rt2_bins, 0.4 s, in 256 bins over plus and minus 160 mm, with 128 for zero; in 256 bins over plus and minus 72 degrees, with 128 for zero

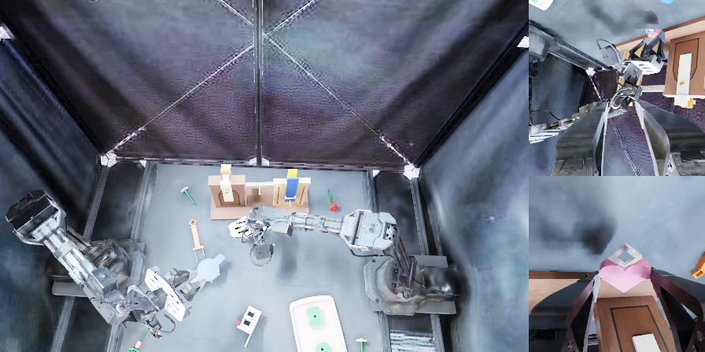R 149 37 66, 11 28 -95, -37 90 22, 49. L -65 135 298, 47 -60 -65, 62 74 -24, 26. Camera -240 -37 1267, 44 1 -90, 4 -100 1

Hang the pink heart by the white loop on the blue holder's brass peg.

0 132 106 129 148 159 78 237 128 128 128 128 128 128 147
